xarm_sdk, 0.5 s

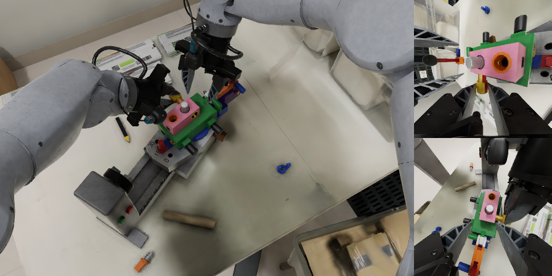R 497 -157 191, -19 36 -91, 89 46 0, 47. L 544 -116 155, 15 -70 -70, -17 68 -71, 21. Camera 117 23 809, 41 -21 -89, -47 -89 0
right.set_servo_cartesian([496.9, -156.6, 191.4, 179.8, -24.1, 117.4])
right.set_gripper_position(486)
left.set_servo_cartesian([544.1, -115.6, 155.2, -134.6, -0.9, -166.5])
left.set_gripper_position(214)

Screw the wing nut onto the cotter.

right.set_servo_cartesian([448.4, -201.2, 176.8, 177.4, -17.5, 132.5])
right.set_gripper_position(552)
left.set_servo_cartesian([539.0, -116.5, 155.5, -134.6, -0.9, -166.5])
left.set_gripper_position(0)
